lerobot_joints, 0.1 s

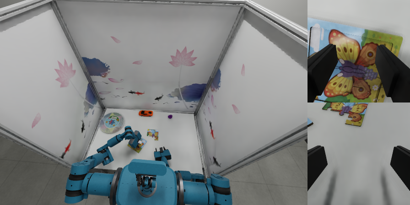R joints 115 -88 2 110 -24 -94 -109, 374 -73 59, 76 19 -63, 25 -97 1, 72. L joints -117 -87 146 -107 -38 106 38, 404 141 44, -7 -26 -96, -95 30 -2, 44. Camera -83 -29 1294, 65 4 -76, 8 -100 1
{"right_j1.pos": 114.9, "right_j2.pos": -88.3, "right_j3.pos": 2.2, "right_j4.pos": 109.6, "right_j5.pos": -24.4, "right_j6.pos": -94.4, "right_j7.pos": -108.8, "right_grip.pos": 100, "left_j1.pos": -117.2, "left_j2.pos": -87.0, "left_j3.pos": 145.9, "left_j4.pos": -107.5, "left_j5.pos": -37.6, "left_j6.pos": 105.6, "left_j7.pos": 38.2, "left_grip.pos": 62}

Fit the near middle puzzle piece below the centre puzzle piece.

{"right_j1.pos": 114.9, "right_j2.pos": -88.3, "right_j3.pos": 2.2, "right_j4.pos": 109.6, "right_j5.pos": -24.4, "right_j6.pos": -94.4, "right_j7.pos": -108.8, "right_grip.pos": 100, "left_j1.pos": -116.5, "left_j2.pos": -86.9, "left_j3.pos": 144.8, "left_j4.pos": -108.2, "left_j5.pos": -37.8, "left_j6.pos": 107.1, "left_j7.pos": 41.3, "left_grip.pos": 61}
